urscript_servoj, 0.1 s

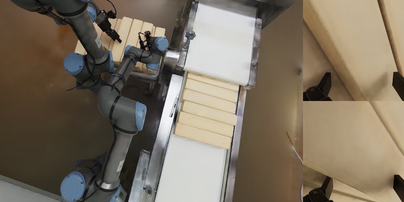R joints -25 -161 -43 -38 115 -130, 427 559 -3, -20 57 -79, -28 74 61, 87. L joints 7 -98 -141 -58 65 60, 212 574 2, 48 -36 -80, 53 -62 59, 88. Camera 343 -76 969, 7 19 -98, 99 -9 6
servoj([-0.4348, -2.8019, -0.7577, -0.6561, 2.0154, -2.2621]) # right
rq_move(1) # right
servoj([0.1260, -1.7183, -2.4618, -1.0083, 1.1336, 1.0426]) # left
rq_move(0) # left

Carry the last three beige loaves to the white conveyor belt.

servoj([-0.4316, -2.7978, -0.7673, -0.6496, 2.0134, -2.2581]) # right
servoj([0.1108, -1.7317, -2.4682, -0.9837, 1.1254, 1.0280]) # left
